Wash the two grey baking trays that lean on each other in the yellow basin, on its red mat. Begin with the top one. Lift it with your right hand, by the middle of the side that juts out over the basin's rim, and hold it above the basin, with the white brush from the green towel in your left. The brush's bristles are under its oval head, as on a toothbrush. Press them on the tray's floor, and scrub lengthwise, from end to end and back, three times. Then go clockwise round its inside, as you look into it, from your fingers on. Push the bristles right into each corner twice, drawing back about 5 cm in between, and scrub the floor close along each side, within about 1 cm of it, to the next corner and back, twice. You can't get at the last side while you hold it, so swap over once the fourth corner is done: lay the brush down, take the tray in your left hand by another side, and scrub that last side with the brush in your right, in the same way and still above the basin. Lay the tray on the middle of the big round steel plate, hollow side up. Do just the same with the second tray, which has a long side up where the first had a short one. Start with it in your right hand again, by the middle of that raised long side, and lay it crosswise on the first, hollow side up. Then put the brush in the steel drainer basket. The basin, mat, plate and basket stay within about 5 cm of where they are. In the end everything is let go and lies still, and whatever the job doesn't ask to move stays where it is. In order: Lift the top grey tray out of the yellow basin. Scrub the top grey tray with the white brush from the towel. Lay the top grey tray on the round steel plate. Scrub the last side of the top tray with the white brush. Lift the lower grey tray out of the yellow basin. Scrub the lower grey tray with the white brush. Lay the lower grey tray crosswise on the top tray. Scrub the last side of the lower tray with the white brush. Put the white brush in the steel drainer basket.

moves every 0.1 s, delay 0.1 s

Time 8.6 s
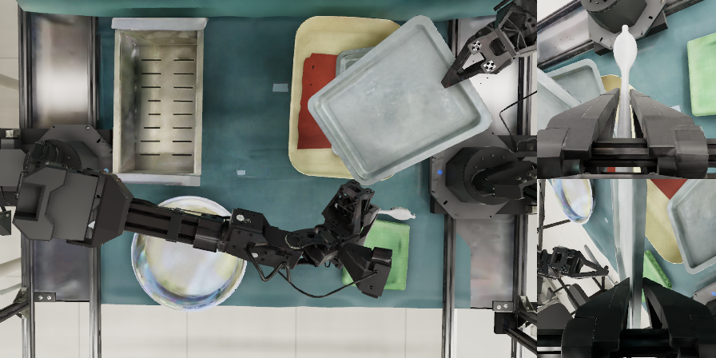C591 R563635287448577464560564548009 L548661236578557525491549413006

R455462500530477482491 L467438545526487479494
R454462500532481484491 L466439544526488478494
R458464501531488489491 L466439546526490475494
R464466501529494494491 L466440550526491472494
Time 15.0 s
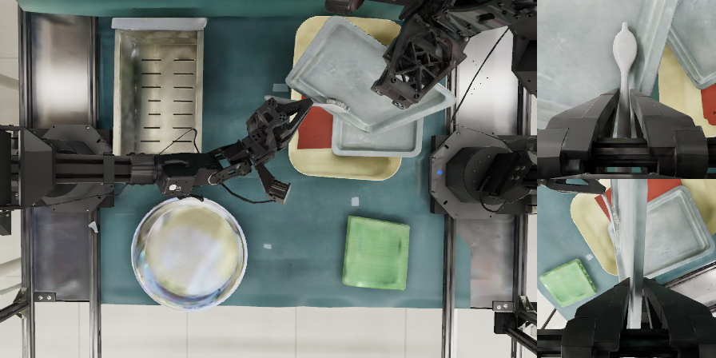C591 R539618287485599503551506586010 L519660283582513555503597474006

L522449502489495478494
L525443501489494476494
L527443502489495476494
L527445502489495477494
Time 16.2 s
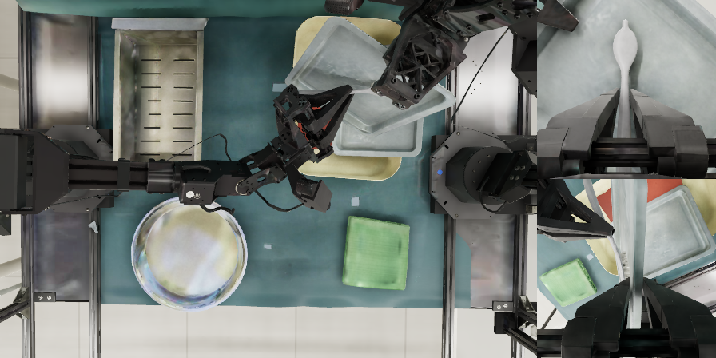C591 R539618287484599502550506586010 L530638283579496561534586462006

L467554505511502525494
L469553506511502524494
L475546506508501519494
L480538505504500515494
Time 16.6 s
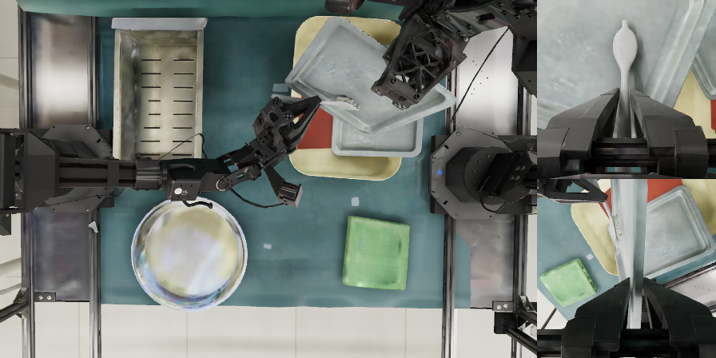C591 R539618287484599502551506586010 L520657283580511560506596474006

L491510504500499504494
L501486503498498496494
L510471503494497488494
L517461503491495482494
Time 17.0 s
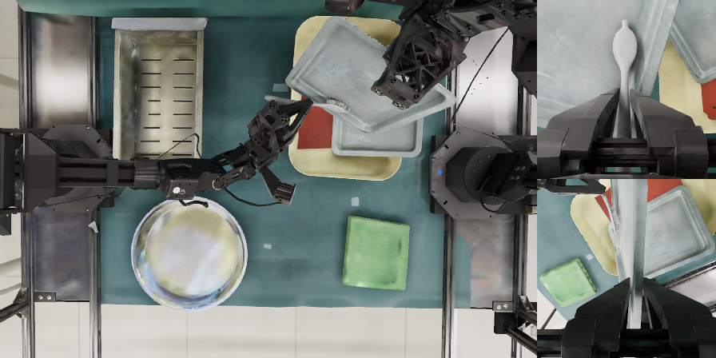C591 R539618287485599503551506586010 L519660283579514560503597474006

L522449503489494478494
L526443501488495476494
L527442501489496476494
L527444501490496477494
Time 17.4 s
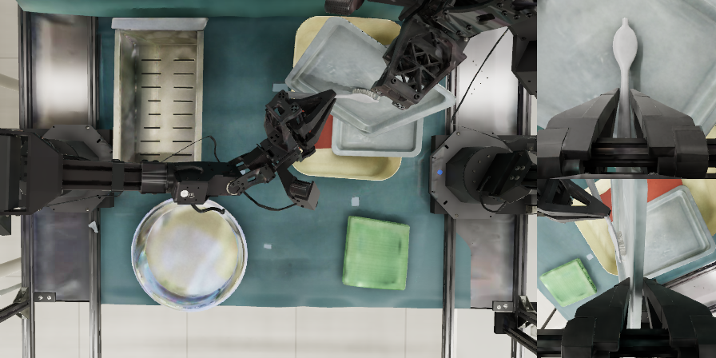C591 R539618287484599502550506586010 L527642283577501563529588463006

L523456501492498483494
L519466502494500488494
L506484495495500493494
L495496488495499495494
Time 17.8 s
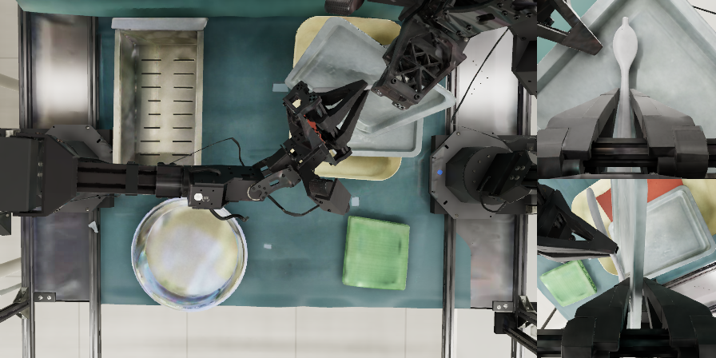C591 R539618287484599502550506586010 L535627283575492565547577456006

L490512487496498497494
L489522488497498499494
L491523496499498500494
L494519502500499499494
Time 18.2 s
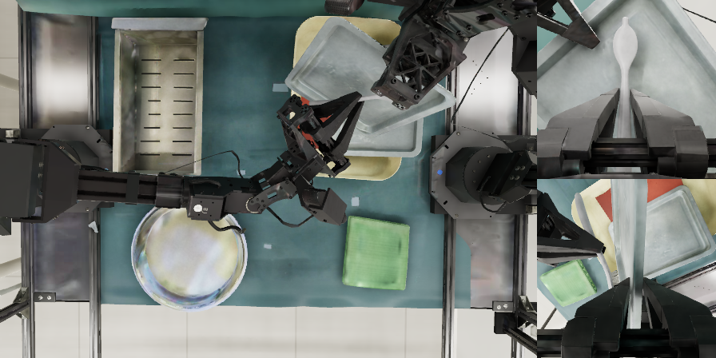C591 R539618287484599502550506586010 L532630279573492568551572454006

L497513504
L498509503
L498505502
L498505502
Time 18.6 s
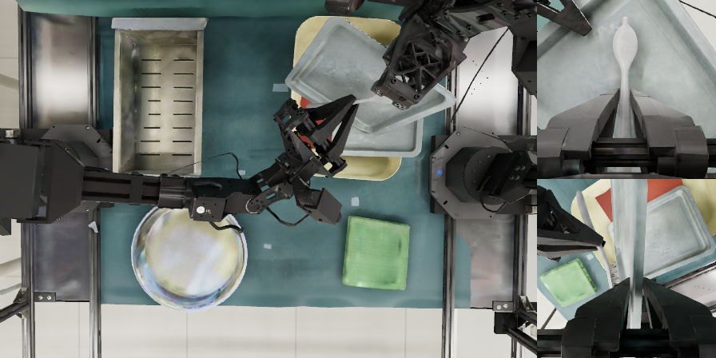C591 R539618287484599502550506586010 L532633279573490568553571454006

L498504502
L498504502
L498503502
L499501502
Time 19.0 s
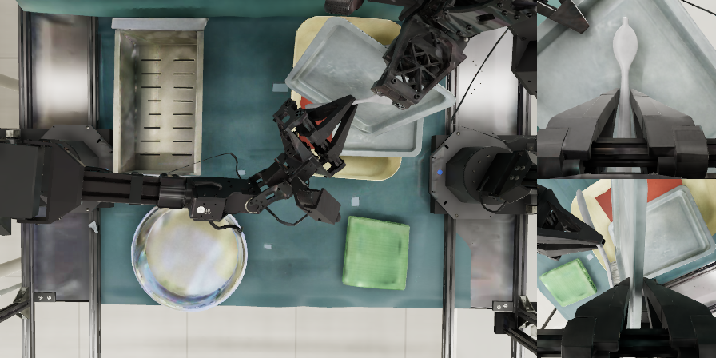C591 R539618287484599502550506586010 L532634279573491568552572454006

L499500502
L499499502
L499500502
hold
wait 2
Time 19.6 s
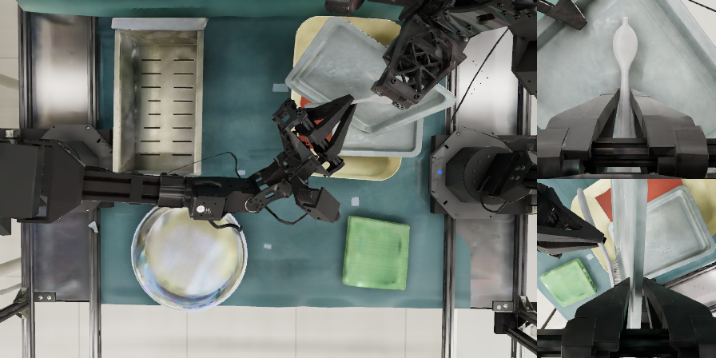C591 R539618287484599502550506586010 L531635279573491568552572454006

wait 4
L503498505499499500494
L506498508
L506499510498498500494
L505503509497497501494
L509499500497497501494
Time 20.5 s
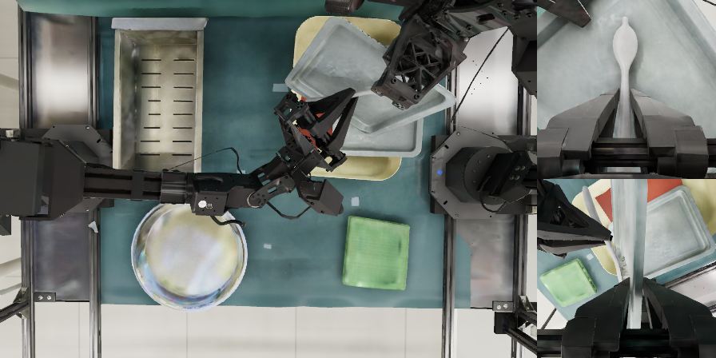C591 R539618287485599502551506586010 L532634282572492569552571454006

L512495493
L521487492500500500494
L528480492502502500494
L529479494502505500494
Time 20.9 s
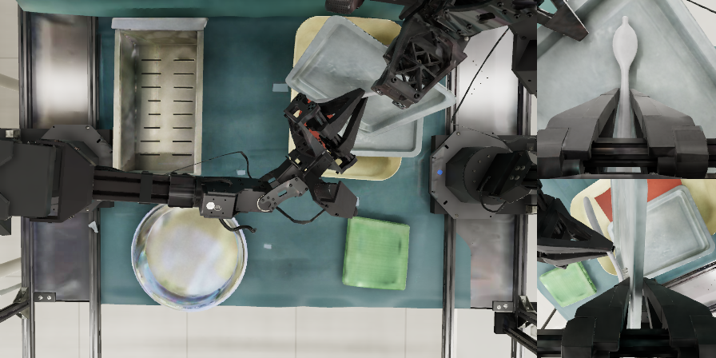C591 R539618287485599502551506586010 L536632281570494571553572454006

L525482496501506500494
L507490500499502499494
L492496502497497497494
L479506506497495497494
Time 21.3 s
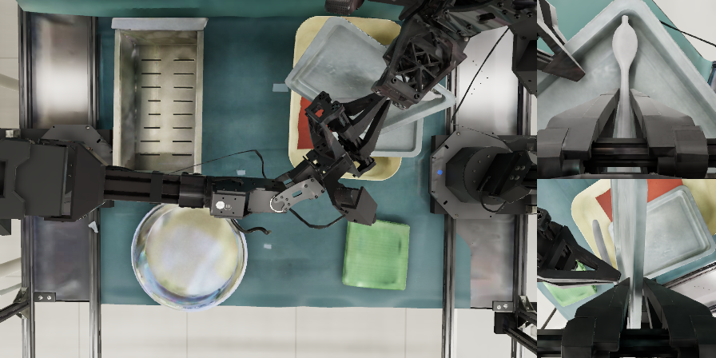C591 R539618287484599502550506586010 L542627279573493568551572452006

L471513508497495498494
L472512507498495499494
L476511505499495499494
L494503499500499501494
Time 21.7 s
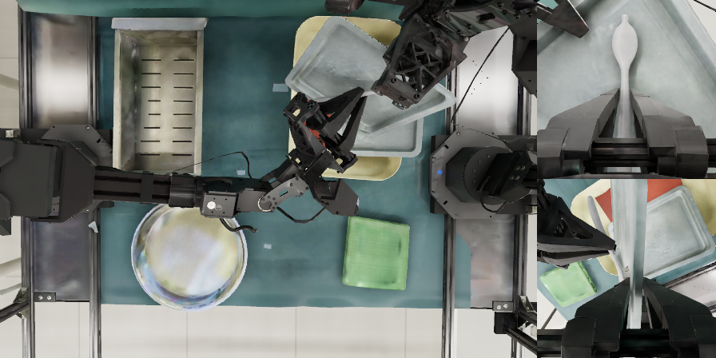C591 R539618287484599502551506586010 L534634282569495573554570453006

L509497495502503502494
L522486491502505502494
L530478490502504501494
L529478491502504499494
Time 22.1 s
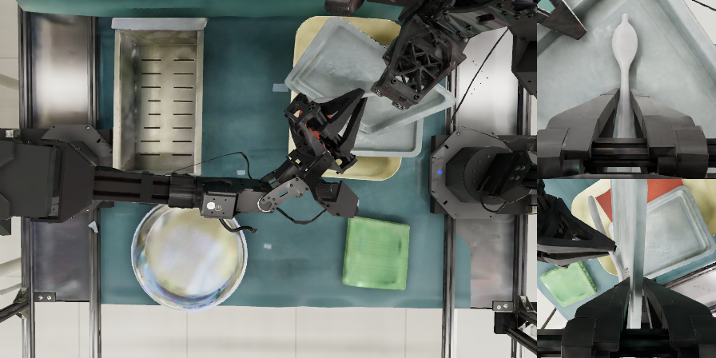C591 R539618287484599502550506586010 L536632281570495571552572454006

L525478492501503497494
L513498492497499493494
L504518490492496490494
L495543490490494492494
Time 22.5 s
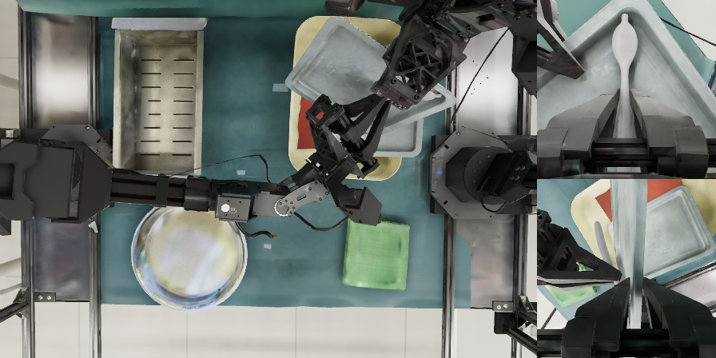C591 R539618287484599502550506586009 L542629279570493571555568452006

L491561489491494495494
L484562492500497510494
L479554494509499523494
L477550499517503533494
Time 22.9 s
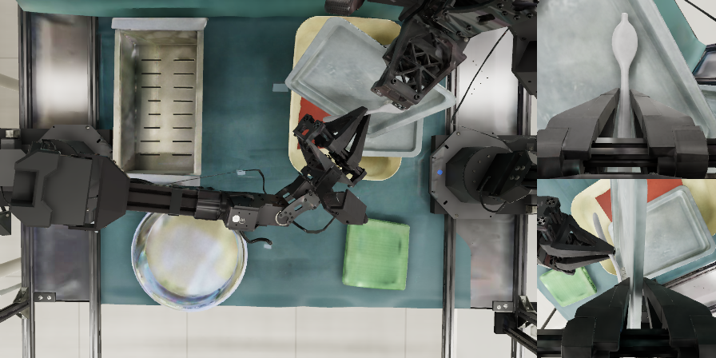C591 R539618287484599502550506586009 L538647276566498575558566452006

L475545501520506537494
L481532502514506530494
L486520502508504522494
L497502500500501505494
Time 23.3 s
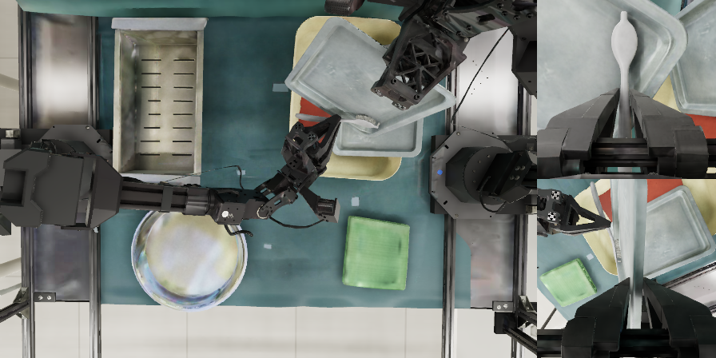C591 R539618287484599502550506586009 L531664276569510572522592466006

L504491498495499492494
L512476498487495476494
L518464498483492466494
L524452499483493465494
